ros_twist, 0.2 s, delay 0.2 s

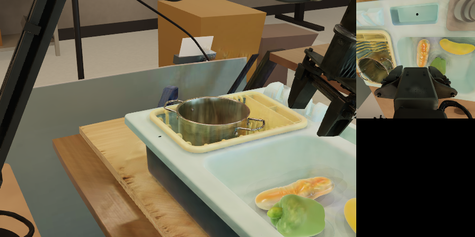R 371 0 111, -20 22 -95, -3 -98 -21, 51. Camera 15 -396 329, 39 83 -40, 90 -43 0

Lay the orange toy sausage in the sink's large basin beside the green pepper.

finished: true
